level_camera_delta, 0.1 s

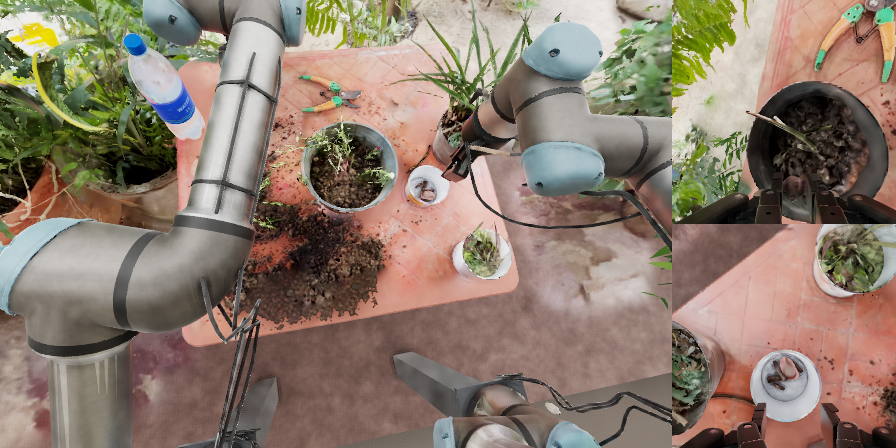R 294 591 287, 0 100 -1, -48 -1 -88, 48. L -182 605 585, 0 97 23, 33 21 -92, 22. Camera 773, 8 96 25, 100 -8 0

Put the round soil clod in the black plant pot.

R500500500500500500501 L500502500500500500478
